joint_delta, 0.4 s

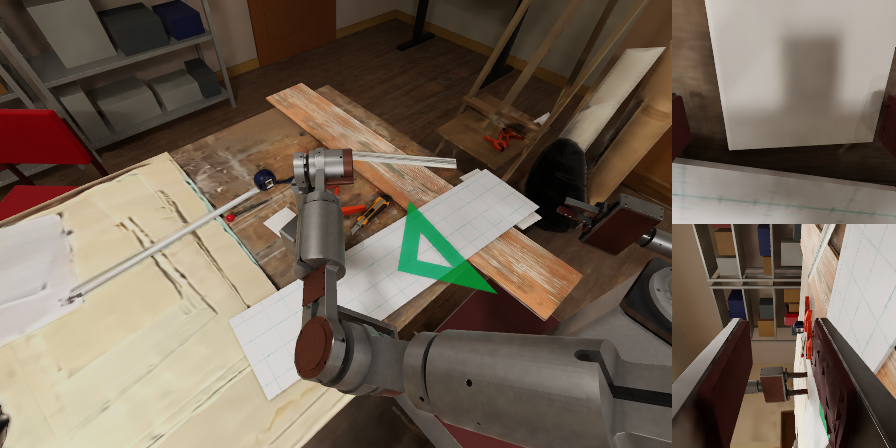R joints 47 -101 -92 -92 145 42 -74, 244 -201 111, 96 29 0, 0 0 -100, 26. L joints -132 -73 144 -70 -45 84 -47, 597 339 31, 1 -9 -100, 14 -99 9, 84. Camera 222 595 725, 46 -39 -79, -64 -76 0

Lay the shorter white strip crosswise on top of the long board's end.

R500500500500500500500501 L502499500502500496501500
